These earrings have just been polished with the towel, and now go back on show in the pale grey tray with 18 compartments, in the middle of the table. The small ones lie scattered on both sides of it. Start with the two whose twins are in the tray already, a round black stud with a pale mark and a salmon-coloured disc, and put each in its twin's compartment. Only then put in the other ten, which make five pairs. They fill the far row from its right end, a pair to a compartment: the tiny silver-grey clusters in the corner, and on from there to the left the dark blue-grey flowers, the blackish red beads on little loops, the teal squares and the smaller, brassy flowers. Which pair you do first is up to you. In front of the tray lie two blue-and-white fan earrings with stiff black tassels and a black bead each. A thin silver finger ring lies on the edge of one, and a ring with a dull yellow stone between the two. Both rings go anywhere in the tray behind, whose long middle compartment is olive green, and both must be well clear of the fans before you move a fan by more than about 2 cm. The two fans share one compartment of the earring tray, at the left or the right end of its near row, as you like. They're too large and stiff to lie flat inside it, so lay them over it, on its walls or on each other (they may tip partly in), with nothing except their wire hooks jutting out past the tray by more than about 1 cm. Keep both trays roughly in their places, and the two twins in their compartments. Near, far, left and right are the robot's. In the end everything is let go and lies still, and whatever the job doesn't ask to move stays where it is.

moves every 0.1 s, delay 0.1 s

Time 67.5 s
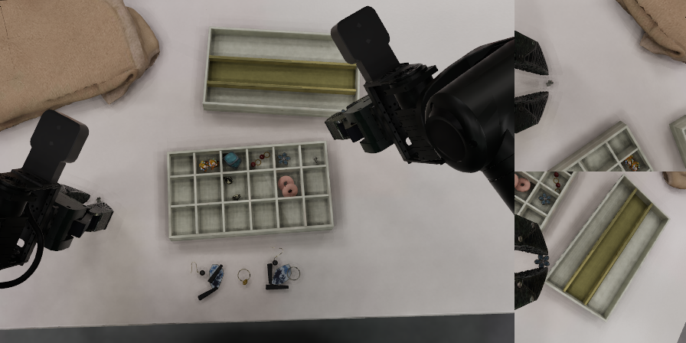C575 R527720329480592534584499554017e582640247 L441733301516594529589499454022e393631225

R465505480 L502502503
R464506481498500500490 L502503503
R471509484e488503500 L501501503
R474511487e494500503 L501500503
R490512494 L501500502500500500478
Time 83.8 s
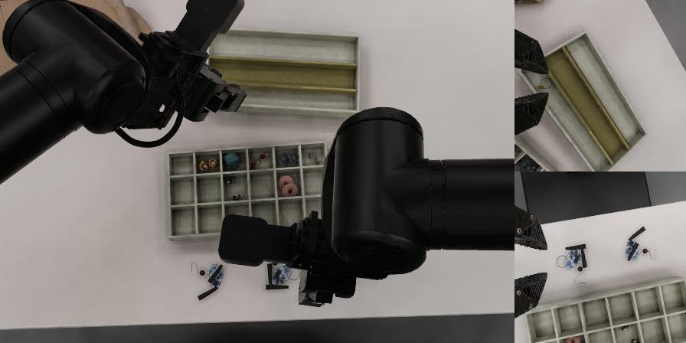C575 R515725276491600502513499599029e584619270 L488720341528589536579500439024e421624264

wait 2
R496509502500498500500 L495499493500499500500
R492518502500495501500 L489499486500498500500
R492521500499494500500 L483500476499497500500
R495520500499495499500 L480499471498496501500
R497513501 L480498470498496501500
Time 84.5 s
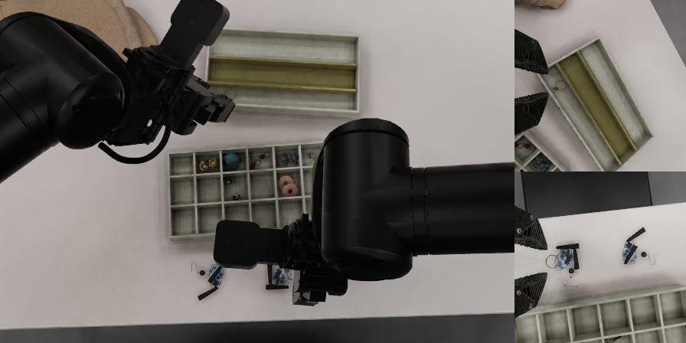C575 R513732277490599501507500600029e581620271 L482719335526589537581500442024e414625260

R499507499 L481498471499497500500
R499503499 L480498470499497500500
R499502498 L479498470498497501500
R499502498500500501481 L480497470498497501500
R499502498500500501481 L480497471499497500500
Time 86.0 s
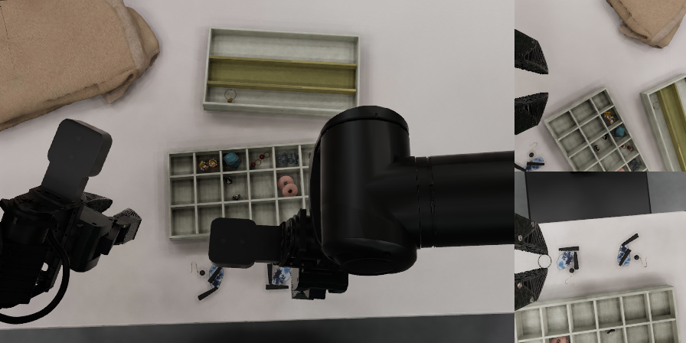C575 R512724277490599501505500600018e582617272 L453715294517592535591500458024e383618228

L490503486
Re498494505 L491504486499498501500
Re498494505 L493503488
R501499502 L497502491
L496503492
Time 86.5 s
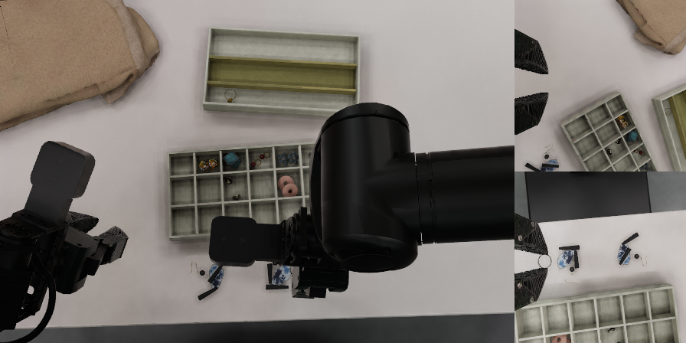C575 R512724277490599501505500600018e582616273 L449715289515592535592500461024e380615224

R499500498 L497504492499499500500
R500501498 L495505491
L496505492
L496504493
L499503495
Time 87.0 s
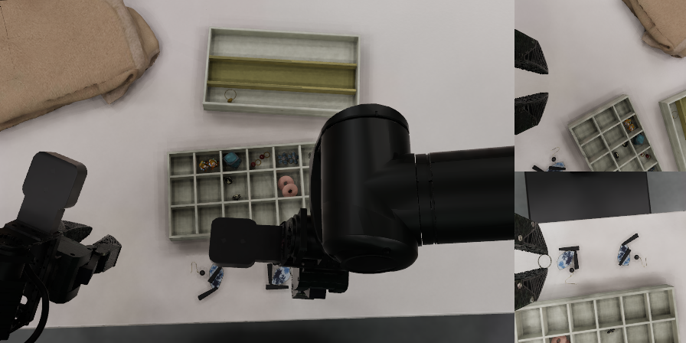C575 R512724277490599501505500600018e581616273 L447716286515593535592500462024e379614223

Re498496504 L500502497
Re498496504 L501501497
R500499502 L501501498
L501501498
hold
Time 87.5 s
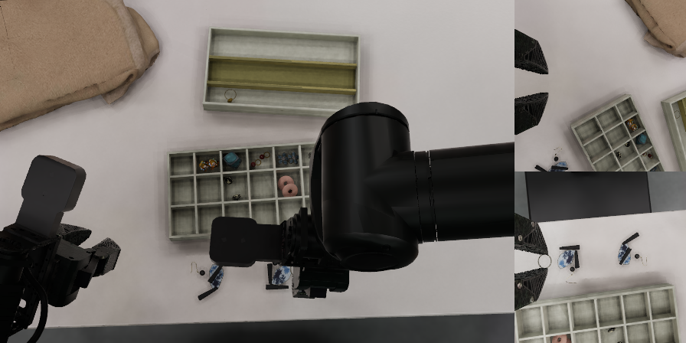C575 R512724277490599501505500600018e581615274 L447717286515593535592500462024e379614222

hold
hold
hold
hold
R503499508500502501490 L504500497499502500500
R505498517501504502490 L508500494499505500500
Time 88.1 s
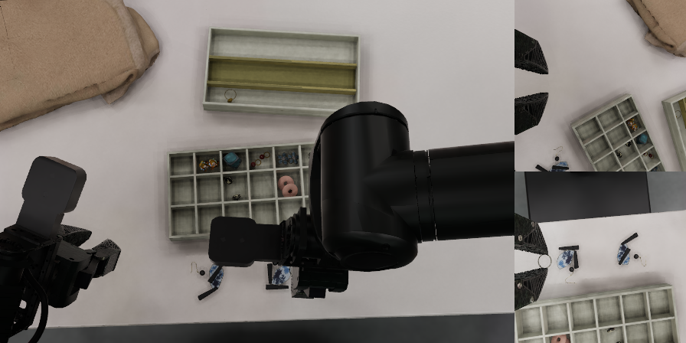C575 R512724277489599501506500600018e581614274 L447717285515593534592500461024e379614222

R510497528502506502490 L513500493500508500493
R510496533501506503490 L515500492500509500493
R511495536501506503490 L517500491500509500494
R513495536502506503490 L516500491500509500500
R512496535502507503490 L517501490500509500500
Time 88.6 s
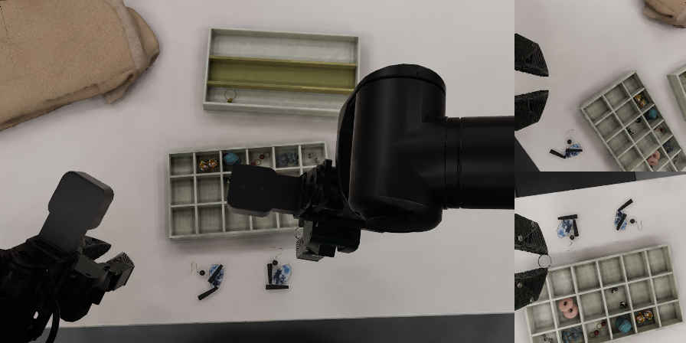C575 R514722290484599503514499599018e585610275 L453718281518593531586500449018e381616224

R512497535502507503490 L516501491500509500500
R511497535502506503490 L517501491499510499500
R512497535501506503490 L515501491499510500500
R512497535501507504490 L515502492500509500500
R512497536502507504490e505501496 L517502491500509500500
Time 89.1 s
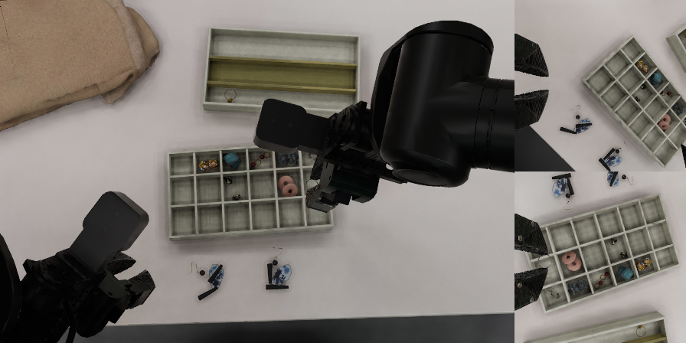C575 R518721307478597506524499597018e588607275 L460719276523594527576500435018e383619226

R512498535502506503490 L516503490500509500500
R510500532501506503490 L516503491500510499500
R511502532501506503490 L515504491499510500500
R509502532501506504490 L515505492500509500500
R509504532501507504490 L516505493500509500500
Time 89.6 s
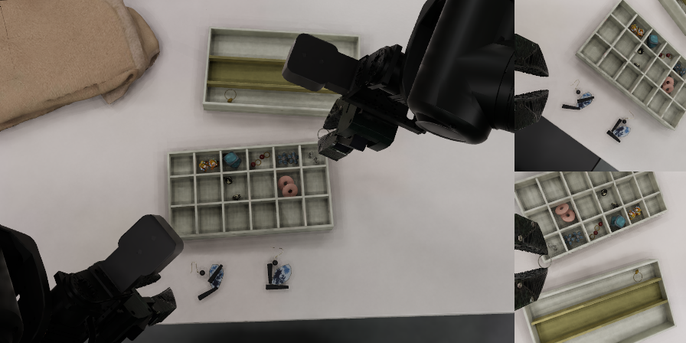C575 R522721324473596511534499594018e589608274 L468722271527594522564500423018e386622229

R509507531501506503490 L514507491499509500500
R507510525501506503490 L514506494500509500500
R505512520501506503490 L511507495500509501500
R503513510500505503490 L510506497499507500500
R502512504500504503490 L508505499500506500500
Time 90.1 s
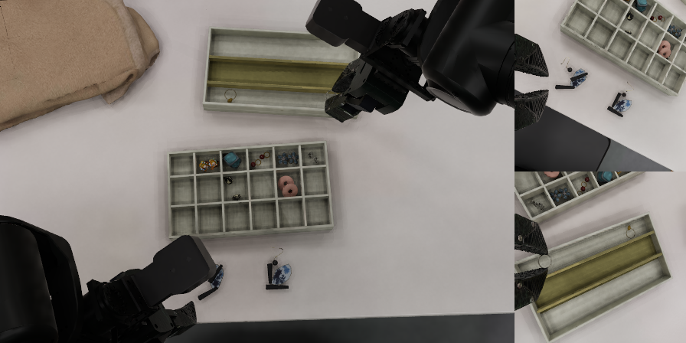C575 R526724338469593517544499590018e585610275 L475725267529594517552499414018e390625232

R500508500500502502514 L503503501500503500500
R500505498499501500509
R499499498500500500507
R499495499e504501497
R501491499
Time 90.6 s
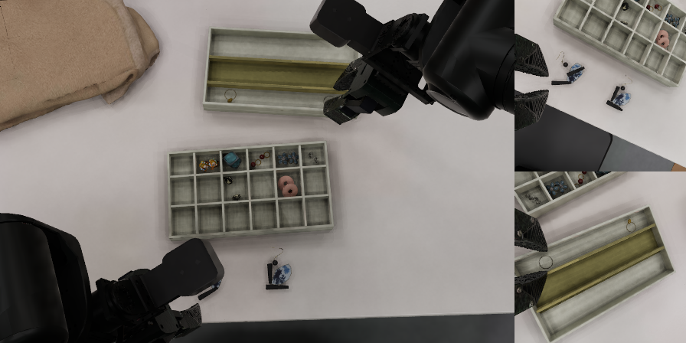C575 R526726339468593518546499589025e584612274 L476726267530594516548499412018e391626234

R500490499
R501491498
R501490501
R502491501
R501491501
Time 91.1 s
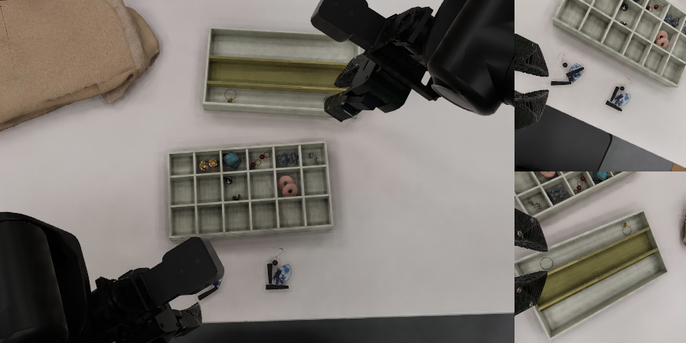C575 R525722338467593517546500589025e587611274 L476726267530594516548499412018e391626234

R501491501
R501494501
R501497501
hold
hold
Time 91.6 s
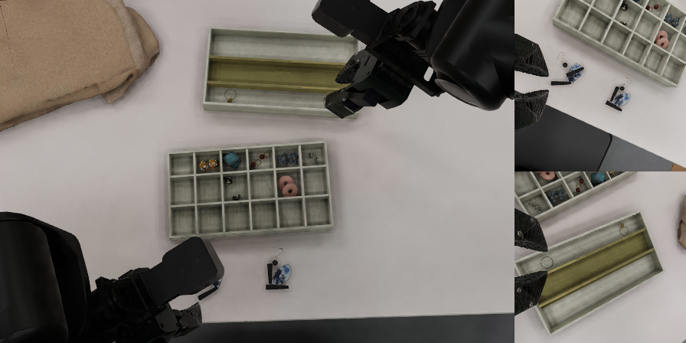C575 R526719339467593518546499589025e588610273 L476726267530594516548499412018e392626234

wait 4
R504499493500503500500 L506508503
R507499485500506500500 L512516506
R510500475499508500500 L514519505
R512500469499509500500 L510519503
R512498467499510501500 L505513501
R513498466499510501500 L503507499
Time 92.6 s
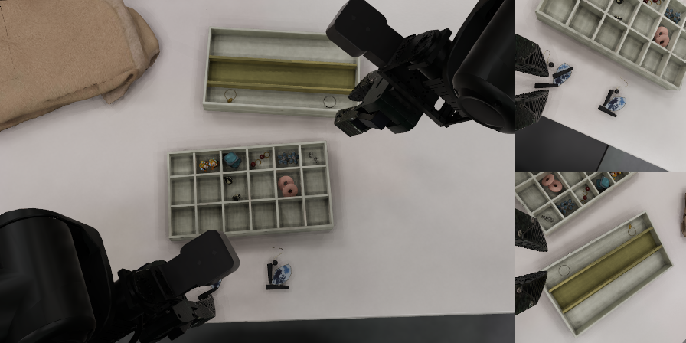C575 R530717330470593523557499582025e597610268 L480733270530594516549499413018e396630236

R513498467499510500500 L502503498
R513498467499510500500 L502502498
R513498467499510500500 L502502498500501501482
R513498466499510500500 L502502497500501501482
R512499466499510501500 L501501498501500500488
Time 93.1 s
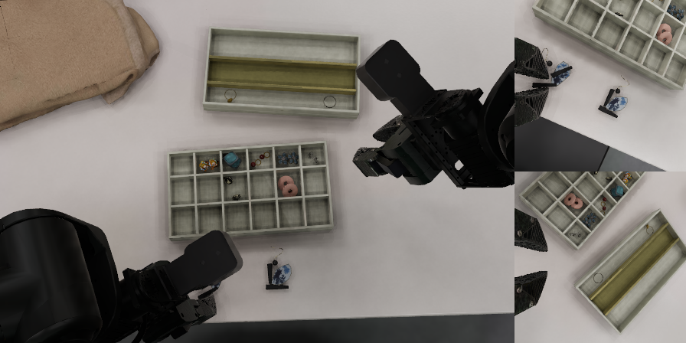C575 R537715316475593528572499570025e608610258 L481734270530594516548499412008e397630236

R513499467499510501500e518503471 L500500499
R514500466499510500500e517502471 L499494498
R512501466499509500500 L500488499
R507503476499505500500 L501490501
R506503483499504500500 L501487503
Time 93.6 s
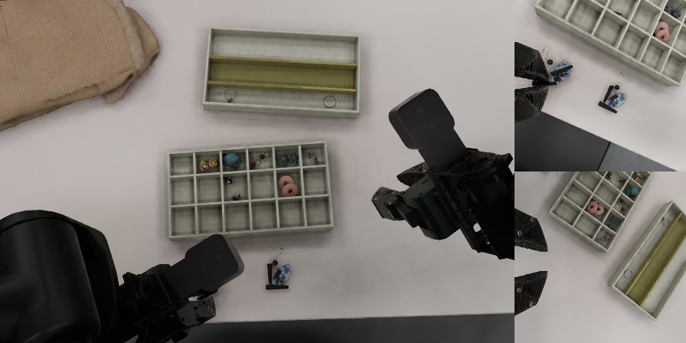C575 R543713302479593532582499557025e617610246 L481732269530594516548499412005e397630236

R504502486499505501500 L500483502
R505503485499505500500 L500482504
R505503488499504500500 L500486504
R502503490 L500489503
R502503494500502500500 L500492503
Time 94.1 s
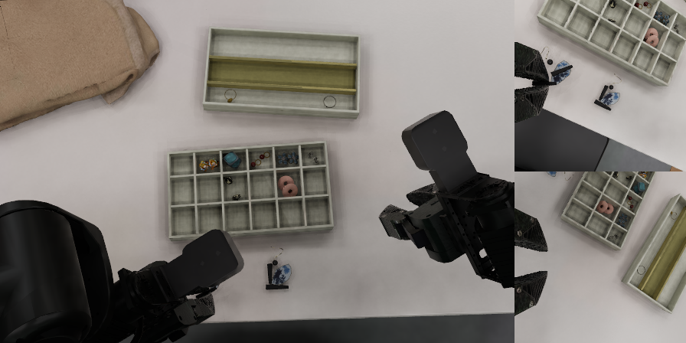C575 R545714297481593532586500551025e619609242 L481726269530594516548499412005e395629236

R502503494 L500496502
R502505491500502500500 L500498502
R503506490499503500500
R502506489499503500500
R502504492
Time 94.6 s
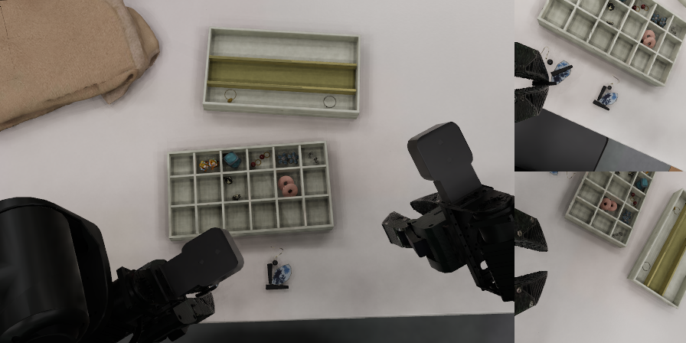C575 R546715295482592534588499547025e620609240 L481724269530594516548500412005e395628236

R501504494
R500503497
R500502497
R500502497
R500502497
R500501498
hold
